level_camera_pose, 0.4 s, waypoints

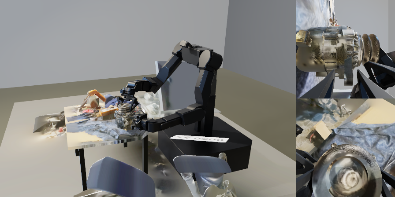R -157 672 1650, -32 78 -53, -85 1 53, 99. L -92 722 1599, -72 -1 70, 0 -100 -2, 39. Camera 827, 0 34 94, 100 0 0
R461668663468578447415501553099 L477681650428499570500400498039

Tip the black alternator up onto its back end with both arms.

R462663664466575443415501552100 L481680646428499569501400499040
